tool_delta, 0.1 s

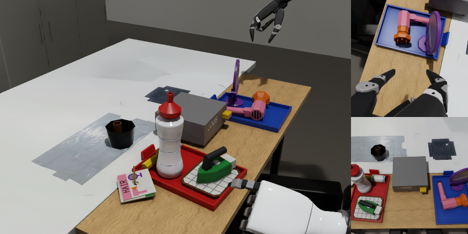R 293 379 1248, -13 87 -47, -97 -1 26, 49, tips 21 61 204, 18 129 203, 3 68 134, -20 76 137, -43 84 138. L 132 447 542, -43 34 84, -81 -55 -19, 59, tips 4 75 186, 9 154 181, 20 97 133, 42 104 129, 65 111 125. Camera 578, 0 48 88, 100 -1 0

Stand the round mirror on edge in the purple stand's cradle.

R502491492499500500506t500500500i500500500m500500500 L500500500500500500502t500500500i500499500l500500500
